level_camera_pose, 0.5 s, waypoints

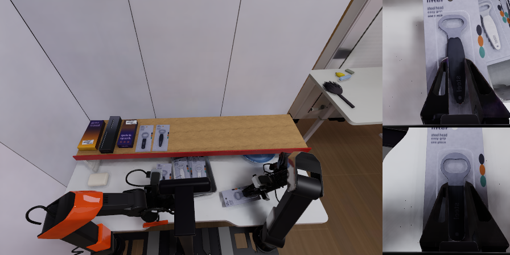R 232 790 277, -79 59 -16, -20 0 98, 18. L -133 723 296, 3 66 75, 100 0 -4, 18. Camera 840, -1 77 64, 100 1 0
R558697319421559484480500598018 L467681324503566575600500496018

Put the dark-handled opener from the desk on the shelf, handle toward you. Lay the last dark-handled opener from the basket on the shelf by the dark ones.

R558697319421559484480500598000 L462663323502560580600500497000
